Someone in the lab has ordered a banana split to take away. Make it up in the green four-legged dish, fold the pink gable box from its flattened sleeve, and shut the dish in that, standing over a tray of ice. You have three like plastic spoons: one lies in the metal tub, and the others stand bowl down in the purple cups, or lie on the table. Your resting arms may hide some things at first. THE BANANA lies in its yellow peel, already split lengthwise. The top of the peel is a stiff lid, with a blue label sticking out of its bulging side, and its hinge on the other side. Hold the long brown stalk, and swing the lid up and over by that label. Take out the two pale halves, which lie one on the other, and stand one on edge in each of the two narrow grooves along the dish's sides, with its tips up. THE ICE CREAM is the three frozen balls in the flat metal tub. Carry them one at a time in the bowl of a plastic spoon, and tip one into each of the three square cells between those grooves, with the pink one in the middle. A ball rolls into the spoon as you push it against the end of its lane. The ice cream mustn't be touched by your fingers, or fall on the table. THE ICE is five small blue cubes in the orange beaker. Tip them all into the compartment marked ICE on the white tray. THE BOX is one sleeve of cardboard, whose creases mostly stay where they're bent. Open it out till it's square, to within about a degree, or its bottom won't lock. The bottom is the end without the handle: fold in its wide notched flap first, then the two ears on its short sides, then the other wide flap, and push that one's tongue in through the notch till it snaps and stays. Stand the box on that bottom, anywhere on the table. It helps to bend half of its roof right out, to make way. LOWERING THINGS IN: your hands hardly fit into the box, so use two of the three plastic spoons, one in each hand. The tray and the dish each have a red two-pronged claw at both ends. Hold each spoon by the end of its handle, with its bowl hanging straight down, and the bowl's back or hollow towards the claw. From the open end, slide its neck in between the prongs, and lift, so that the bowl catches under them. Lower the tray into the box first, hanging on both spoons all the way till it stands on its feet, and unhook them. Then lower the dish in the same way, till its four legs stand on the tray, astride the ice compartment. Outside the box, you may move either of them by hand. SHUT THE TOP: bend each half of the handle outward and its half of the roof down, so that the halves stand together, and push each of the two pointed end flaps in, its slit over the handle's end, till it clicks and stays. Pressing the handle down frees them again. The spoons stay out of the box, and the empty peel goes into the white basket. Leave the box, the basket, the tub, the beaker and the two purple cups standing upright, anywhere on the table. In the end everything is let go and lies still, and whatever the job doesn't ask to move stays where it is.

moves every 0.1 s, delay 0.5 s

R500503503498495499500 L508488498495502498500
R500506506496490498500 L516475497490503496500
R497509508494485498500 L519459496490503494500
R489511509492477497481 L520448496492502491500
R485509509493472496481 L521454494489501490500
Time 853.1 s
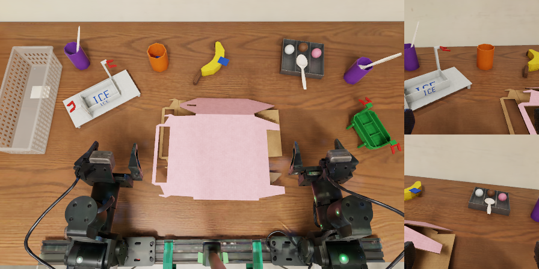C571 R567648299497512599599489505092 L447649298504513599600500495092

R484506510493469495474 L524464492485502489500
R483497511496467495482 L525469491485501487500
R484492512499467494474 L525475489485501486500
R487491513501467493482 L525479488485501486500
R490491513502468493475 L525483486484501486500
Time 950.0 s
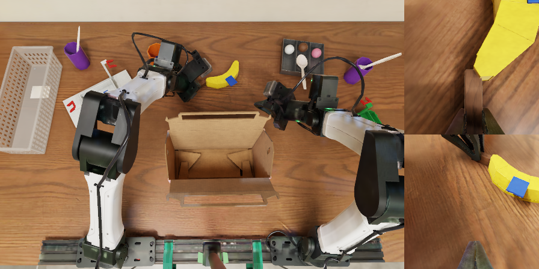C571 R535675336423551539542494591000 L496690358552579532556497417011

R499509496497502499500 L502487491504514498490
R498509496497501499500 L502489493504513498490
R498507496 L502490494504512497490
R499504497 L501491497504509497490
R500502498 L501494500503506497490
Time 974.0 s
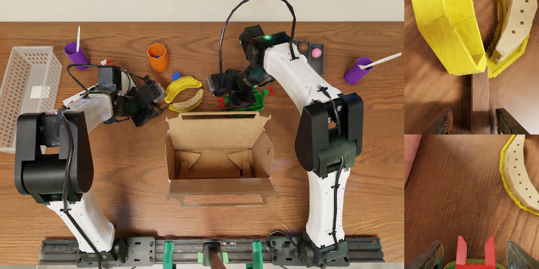C571 R512674335447583482471502596050 L465690339555577532552498414035

R514473506501503500500
R519462510502503500500
R519450515506511499500 L496479497
R518444517508517498500 L492459494
R516443513507522496500 L507453500499500507500
R515441513508526495500 L521452511501500513500
R513453511507521496500 L520466514503499513500
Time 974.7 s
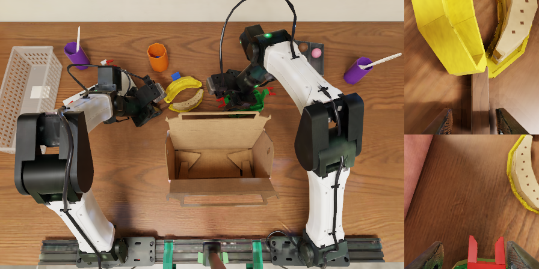C571 R514669333448582479471506596050 L465690339555577532552498414035

R515462509505522496500 L526477509499498514500
R516469508504524495500 L526482506495496517500
R516475505503521495500 L520484509497496514500
R517472504503523494500 L521490509497496514505
R517471505504525494500 L517499504493495514505
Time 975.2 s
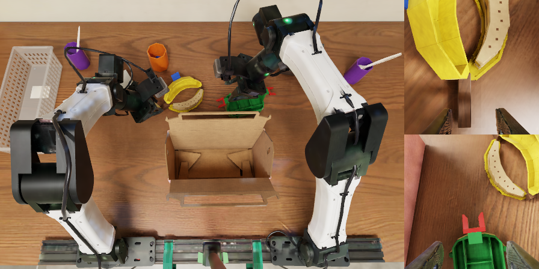C571 R517656336447584492488502599050 L468680337551582524551494414035

R518470506504528494495 L515500506495495514500
R520470505504530494495 L515497507497497511500
R518472504505530494493 L507497505499497508500
R517474504505530493495 L500499505500497505500
R518476504504531493494 L497501502501498504500
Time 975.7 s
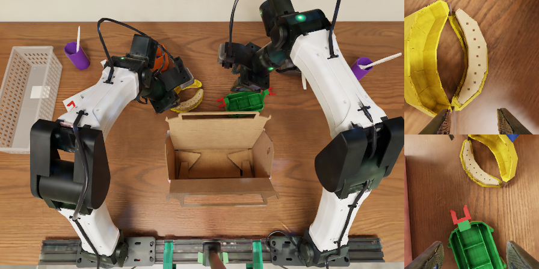C571 R520648339450587507510498599050 L480673338537591518551496414038

R519477505505532493500 L498501501500499503500
R521479506506532494494
R521479505506532494495
R522483505506532494494
R522487505507532494500
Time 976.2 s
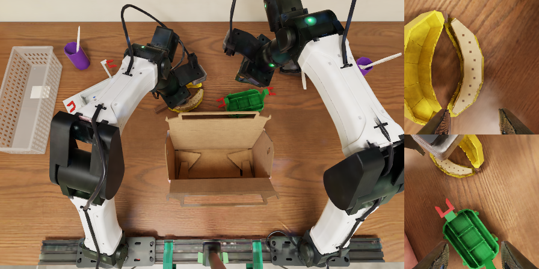C571 R523641342461589523539493592041 L485673340527595514553498415039

R520490504507528495500
R519491502507523495500
R517491502507519496500
R516490502507517497500
R516490502507516497500
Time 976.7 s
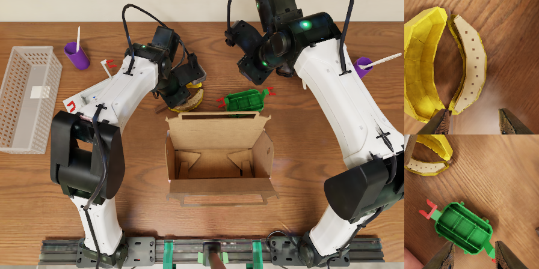C571 R526639344478591535566487574032 L484673340525596515554499416039

R514487501507514498500
R512485500507510498500
R510482500506508499500
R510481499506506499500
R509481499506505499500
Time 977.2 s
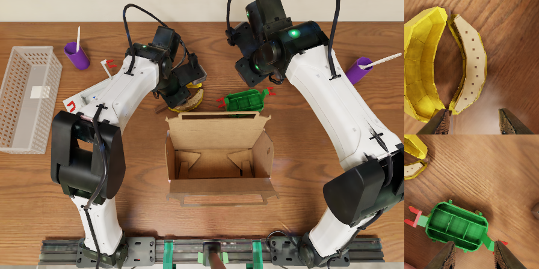C571 R529643345490591540579483559031 L484673340525596515554499416039

R509481499506505499500
R507484499505504499500
R505491500503503499500
R503499501
R501503500
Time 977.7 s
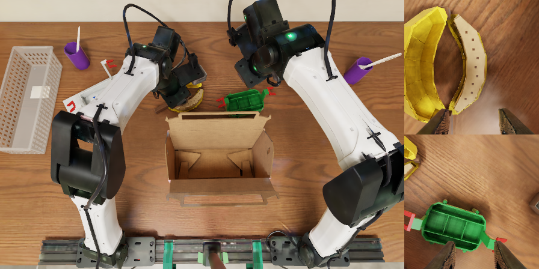C571 R530644345494591542582481554031 L484673340525596515554499416039

R500503500
R499502500
hold
hold
L504510502
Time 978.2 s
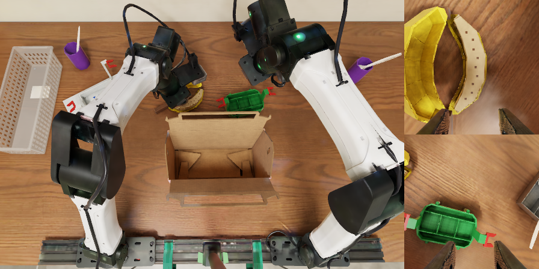C571 R532639345497589546584477549031 L484673340525596515554499416039

L507519504
L509525504
L508525502
L505523499
L501518497
L500518495
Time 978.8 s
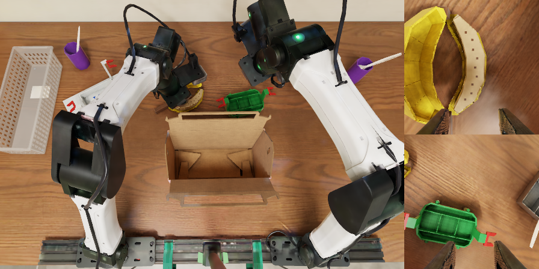C571 R532639345497589546584477549031 L485674340525596515553499416039

L500518495
L500519495
L499521493
L499520494
L499520493
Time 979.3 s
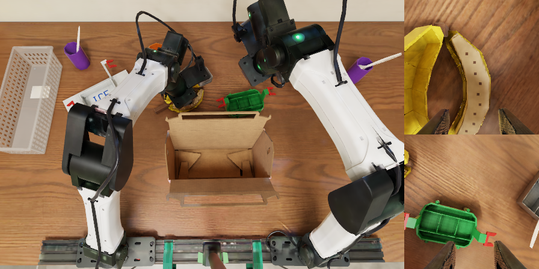C571 R532639345497589546584477549031 L488680343526595516553500415039

L498518493
L497515493
L496513493
L496511493
L496511493
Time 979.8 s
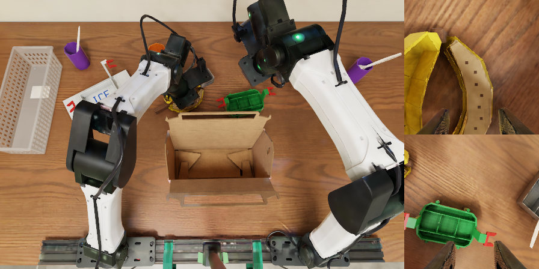C571 R532639345497589546584477549031 L490683344526595516553500415039

L496511493
L496509494
L498505497
L499502499
hold
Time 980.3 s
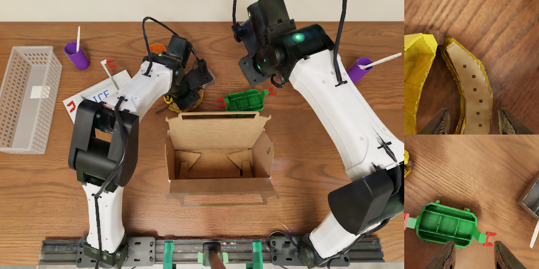C571 R532639345497589546584477549031 L490685344526595516553499415039

L500501499500500500460
L500501499500500500460
L500500499500500500478
L500500499500500500478
L500500499500500500478
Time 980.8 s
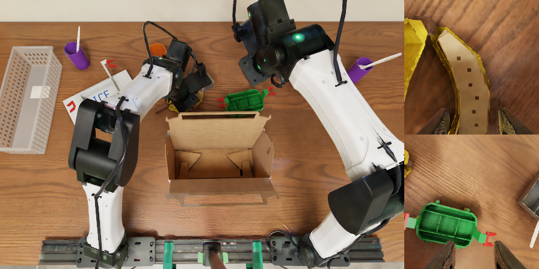C571 R532639345497589546584477549031 L489687342525596514554499416039

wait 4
R487494497 L495486499501501500490
R473489494 L491472500503502500490
R464486490 L488460501505503500490
R464485490 L485452516511506499490
R468486491501504500500 L482448533517508497490
R469485493501505500500 L477448544519509497490
R481490496501505500500 L483453539517507497490
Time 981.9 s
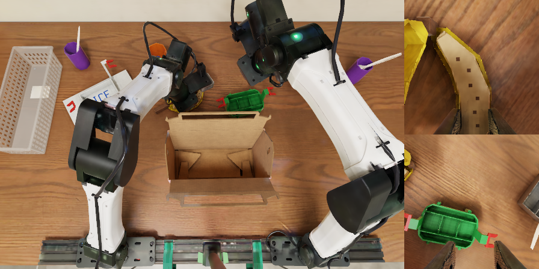C571 R529639345496589546583477551031 L489687342525596514554499416023

R494495500501505500500 L487452539518510497490
R505499500500505499500 L489452539520512497490
R507500501500504498500 L489451541520512496490
R507500501500503498500 L489452540523513496490
R506500501500503498500 L491452538525515496490
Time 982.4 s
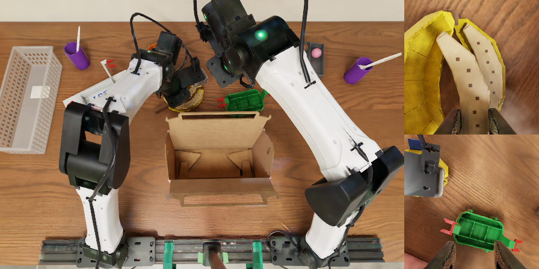C571 R512633340494589546582478553031 L483680346525595519548505413022

R505500501 L494453533526516496490
R504500501 L495451528526517496490
R502500500 L496451522526518497490
L496453517526518497490
L497453514526518497490
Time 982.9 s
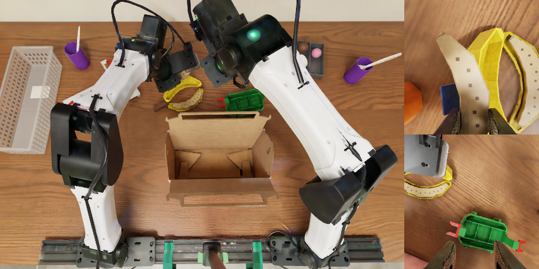C571 R511632340495589546583478551031 L479672357529590533538520410022

L498454512525518497490
L499455510526518498490
L500455509526518498490
L501456506526518498490
L502455506526518498490
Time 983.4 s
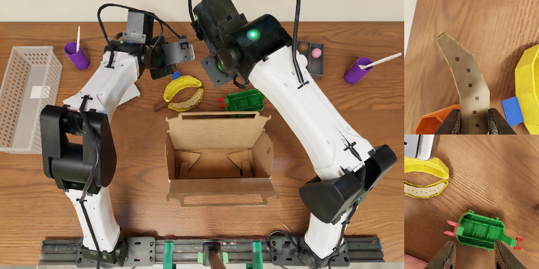C571 R512632340497589546584477550031 L479664369541575552521548415022

L503456503526518498490
L503456502526518498490
L504457500526517498490
L504457499526517498490
L505461497526517498490
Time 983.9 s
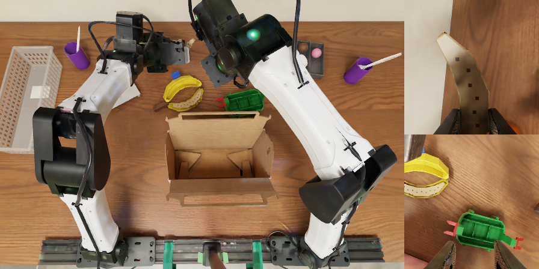C571 R512632340497589546584477550031 L480658373554558562506570429022

L505464496525518498490
L506469494524517499490
L506475493523517499490
L508483491522517500490
L508489491520517500490
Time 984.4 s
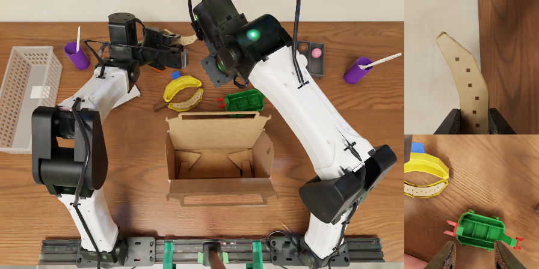C571 R512632340497589546584477550031 L483651375566539564497587451022

L509495489519516500490
L510496488520516500490
L513498483519516500490
L517500480519517500490
L521504474517516500490
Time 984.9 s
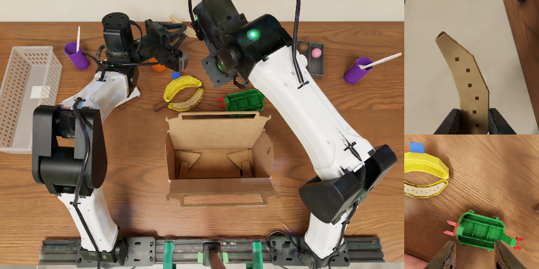C571 R512632340497589546584477550031 L488640374579515559493598484022

L528508468516515501490
L527508471512513501490
L526508472512512501490
L524507473513510501490
L523509474512509501490
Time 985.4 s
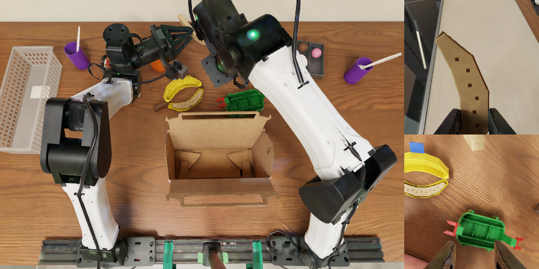C571 R512632340497589546584477550031 L494637368590497544495598518022

R500508505 L516507484508507501490
R500514508 L506504494504504501490
R499520509
R501521505 L498498502
R502520505 L498499502
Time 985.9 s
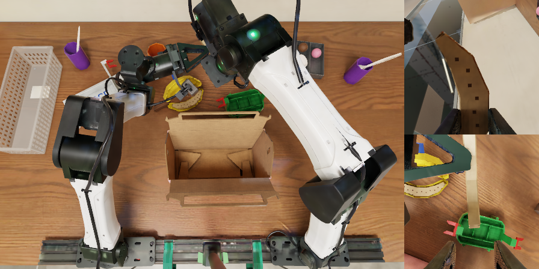C571 R512632340497589546584477550031 L506640354595490528499593537022

R502518505 L498499503
R502518505 L498498503
R502519505 L498498503
R502519504 L499496503
R502519504 L499496502
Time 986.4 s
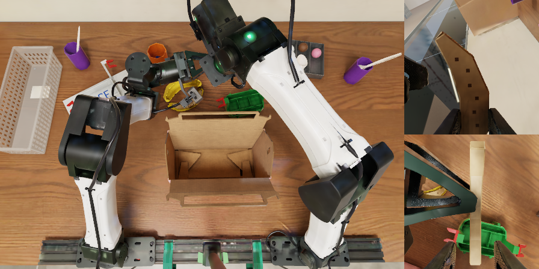C571 R510635342496588548584477549031 L508641352597490524500592538022

R502518504 L499496503
R501515502 L499496503
R501513501 L499496502
R501511500 L499498501
R501511500 L499498501
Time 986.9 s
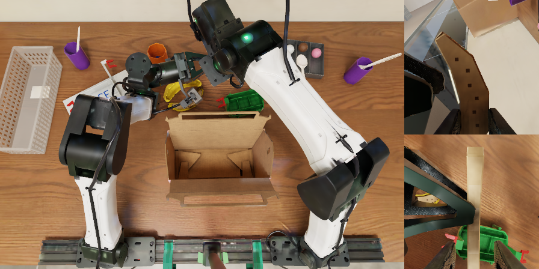C571 R510638344496588548584477549031 L508642352597490523500592539022

R501511500 L499498501
R501511500
R502509500
R501505500
hold
hold
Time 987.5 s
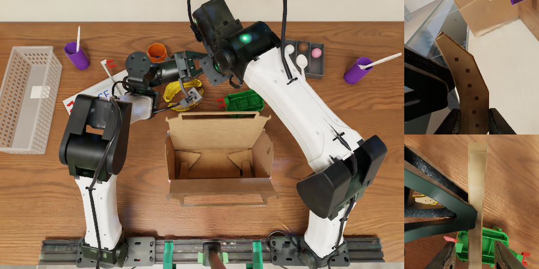C571 R510640345497588548584477549031 L508641352597490523500592540022

hold
R500500500500500501469
R500500500500500500469
R500500500500500500490
R500500499500500500490
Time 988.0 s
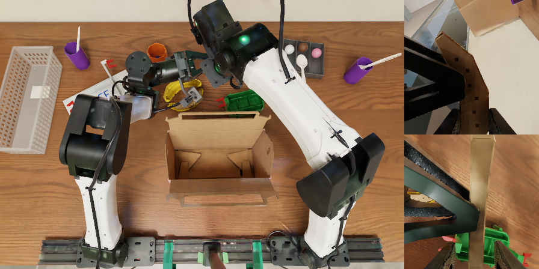C571 R511642345497589546583477550031 L508641352597490523500592540022

R500500499500500500490
hold
hold
hold
hold
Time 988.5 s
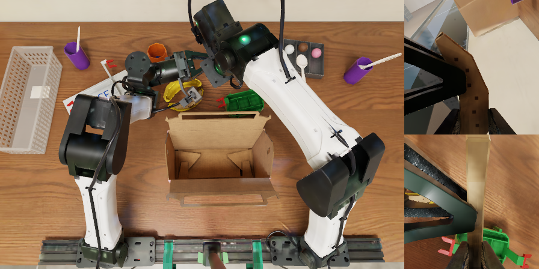C571 R511642345497588547584477550011 L508641352597490523500592540022

L500499500499499500516
L500499500499499500516
L501499500500500499513
R499495501
R499494501
R499495501
R499495501 L493501498
R499495501 L487502496
R499495501 L483504495
R500496501 L485506495
